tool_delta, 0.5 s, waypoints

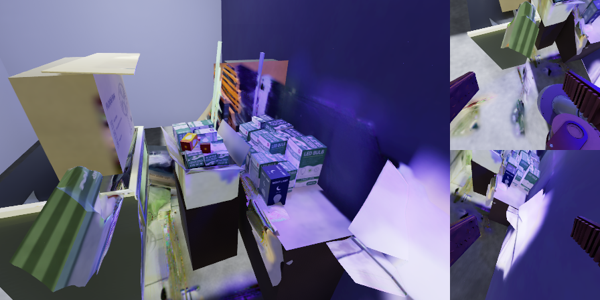R 476 102 52, 0 62 79, 79 -48 38, 92. L -475 102 48, -1 81 59, 100 2 -1, 92. Base. Camera 781, 0 51 86, 100 0 0

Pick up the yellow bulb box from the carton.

R502507501510497486500 L500500500500500500500
